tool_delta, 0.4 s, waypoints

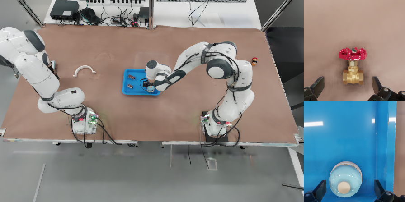R 15 1139 568, 1 100 -1, 100 -1 -2, 84. L -855 1141 643, -14 95 -27, -89 0 45, 84. Camera 1170, 1 93 37, 100 -1 0

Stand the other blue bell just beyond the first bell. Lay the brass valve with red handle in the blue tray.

R504490518501501500500 L497507515500500500500
